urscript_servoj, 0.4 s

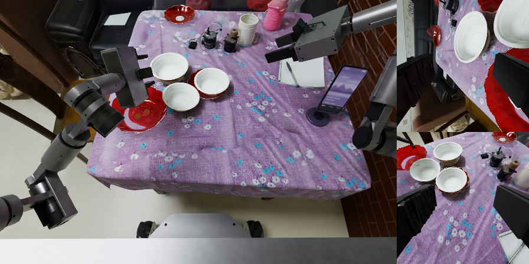R joints 150 -76 -56 -89 45 110 -41, 655 -229 221, 39 64 -66, 85 -53 -2, 72. L joints 45 101 -61 -107 23 90 34, 634 170 163, 80 -16 -57, -59 -16 -79, 72. Base. Head 0 62. Camera 175 2 602, 47 0 -88, 0 -100 -1
servoj([2.6099, -1.3255, -0.9829, -1.5543, 0.7771, 1.9266, -0.7134]) # right
rq_move(0) # right
servoj([0.7822, 1.7595, -1.0581, -1.8685, 0.4065, 1.5760, 0.5890]) # left
rq_move(0) # left
set_base([0.000, 0.000, 0.0000])
set_head([0.0049, 1.0799])

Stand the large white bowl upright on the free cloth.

rq_move(1) # right
set_base([0.021, -0.002, 0.0036])
